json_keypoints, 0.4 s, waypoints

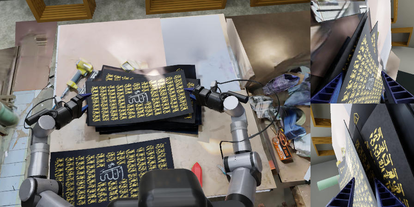R 613 -181 86, 62 61 -50, -36 -34 -87, 35. L 578 323 109, 71 -49 -51, 42 -29 86, 70. Camera 71 14 1201, 40 -2 -92, -4 -100 0
{"right": {"points": [538.5, -254.0, 145.6, 623.0, -171.9, 110.0, 603.1, -190.6, 62.2]}, "left": {"points": [493.1, 382.2, 170.1, 597.2, 310.6, 148.3, 559.7, 336.3, 70.7]}}

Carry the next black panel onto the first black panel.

{"right": {"points": [527.9, -279.5, 159.6, 612.5, -197.4, 123.9, 592.1, -216.2, 75.7]}, "left": {"points": [478.2, 412.1, 183.1, 582.1, 340.4, 160.6, 544.3, 366.5, 83.1]}}
